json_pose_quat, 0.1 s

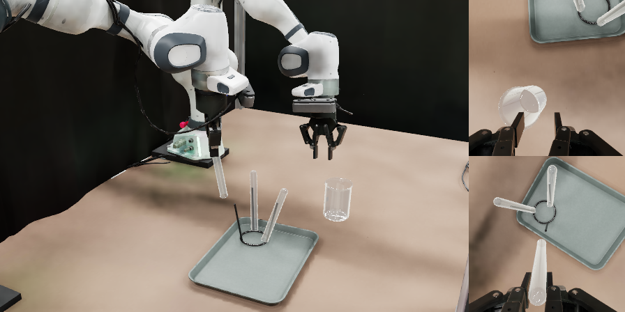R 354 -20 297, -5 14 -99, 59 -79 -14, 21. L 529 319 192, 12 -16 -98, -99 -1 -12, 41. Camera 954 -1038 767, -43 82 -38, 88 47 0
{"right": {"position": [0.354, -0.020, 0.297], "rotation": [0.073, -0.946, -0.314, 0.002], "gripper": 0.021}, "left": {"position": [0.529, 0.319, 0.192], "rotation": [0.017, 0.702, -0.705, 0.100], "gripper": 0.041}}

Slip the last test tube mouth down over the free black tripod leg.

{"right": {"position": [0.363, -0.021, 0.298], "rotation": [0.059, -0.948, -0.311, -0.011], "gripper": 0.000}, "left": {"position": [0.543, 0.321, 0.175], "rotation": [-0.017, 0.702, -0.709, 0.062], "gripper": 0.040}}
